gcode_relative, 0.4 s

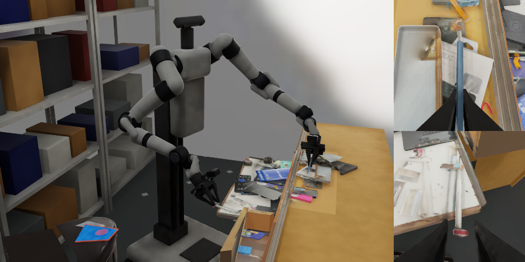R 404 -262 22, 74 6 -67, 9 -100 1, 32. L 614 140 107, 22 -63 -75, -95 -32 -1, 7. Base. Camera 1297 -1429 862, -61 72 -34, 76 65 0

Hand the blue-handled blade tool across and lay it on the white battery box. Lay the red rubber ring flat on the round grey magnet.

T1 G91 G1 X1.5 Y1.6 Z-5.7 A0.1 B-0.2 C0.1 S33.3
T2 G91 G1 X4.9 Y-1.0 Z-6.6 A0.0 B-0.5 C0.3 S0.0
